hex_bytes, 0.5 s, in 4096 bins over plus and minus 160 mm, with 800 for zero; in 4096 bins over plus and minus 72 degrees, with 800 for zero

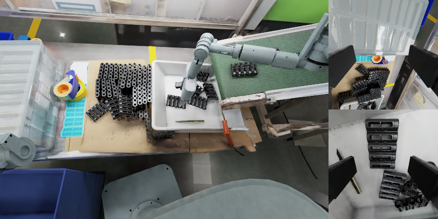R 190 710 413, 1 100 -1, 14 1 99, 87. L -548 402 270, -11 92 38, -31 -40 86, 88. Base. Head -21 67. Camera 792, 12 90 42, 99 -13 0

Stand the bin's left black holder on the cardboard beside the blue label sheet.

848809ACA7E17F7817000800800800800800800012800800800800800
